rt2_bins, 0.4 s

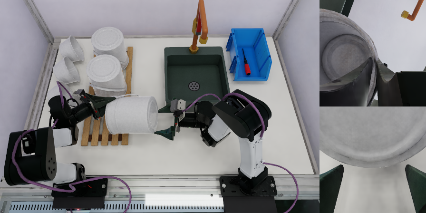R 236 19 76, 10 99 -4, 99 -10 6, 86. L 284 187 170, 63 -77 -12, 38 17 91, 4. Camera -171 1 943, 48 1 -88, 0 -100 -1

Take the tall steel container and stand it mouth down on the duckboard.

0 128 132 126 127 129 128 1 131 131 125 126 133 130 255
